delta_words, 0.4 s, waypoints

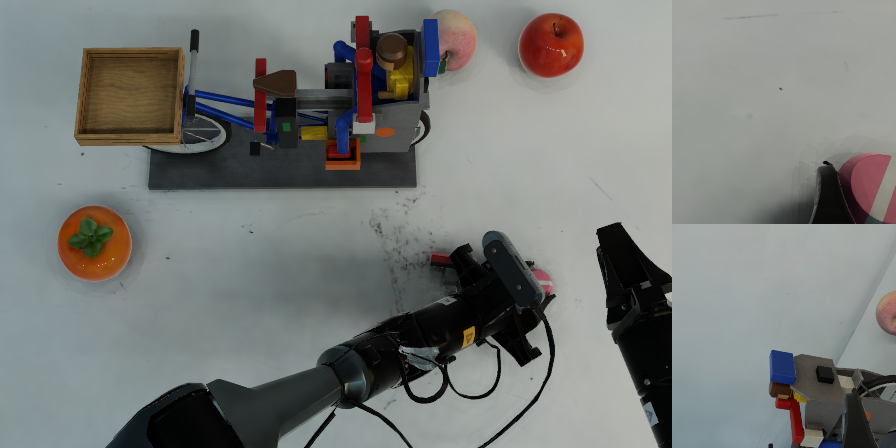R 245 691 230, -22 14 97, 29 95 -7, 31. L 227 918 259, 75 50 43, 50 1 -87, 37. Camera 934, 0 94 34, 100 0 0

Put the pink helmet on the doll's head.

R right 0 tipaway 0 close 1 L left 61 up 134 away 52 tipnear 2 ccw 8 tipleft 4 close 11
